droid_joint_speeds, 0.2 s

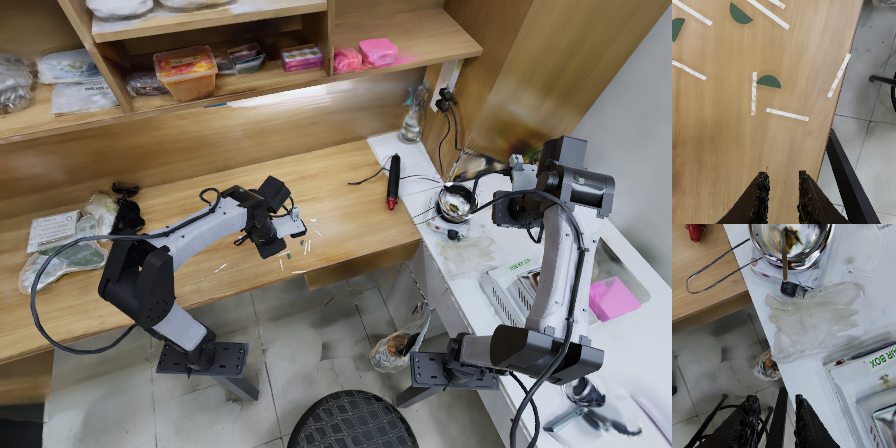R joints -14 76 97 -87 -7 -11, 260 -353 315, 43 1 -90, -2 -100 -3, 20. L joints -29 89 64 -55 2 31, 265 158 110, 14 -12 -98, -86 -50 -6, 17. Camera -176 -2 917, 55 0 -84, 4 -100 3

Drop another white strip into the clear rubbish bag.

[0.01, -0.01, 0.00, 0.01, 0.03, 0.02, 0.79, -0.27, 0.36, 0.03, 0.22, -0.05, 0.20, 0.83]
